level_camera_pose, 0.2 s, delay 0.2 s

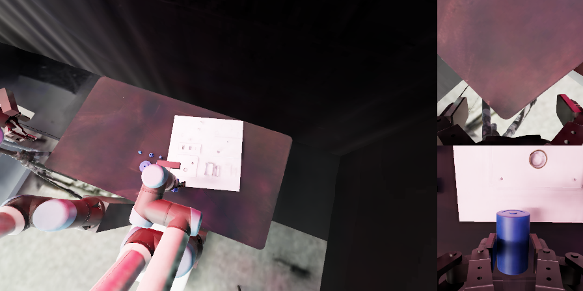R -204 894 91, 0 100 0, 100 0 -9, 30. L -723 679 281, 0 100 0, 51 0 -86, 85. Camera 976, 0 95 30, 100 0 0
R449724273500600500600500491030 L319670320500600500551500414085

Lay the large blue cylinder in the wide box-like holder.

R479723289500600500600500491000
